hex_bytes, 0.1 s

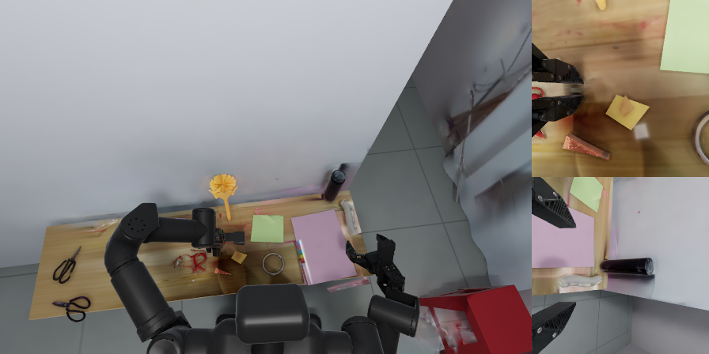R 340 1134 307, -19 57 80, 98 1 22, 108. L -217 1339 305, 0 100 0, 5 0 -100, 20. Camera 1353, -1 90 44, 100 1 0

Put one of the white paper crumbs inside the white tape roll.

800800800800800800000800800800800800800FFF
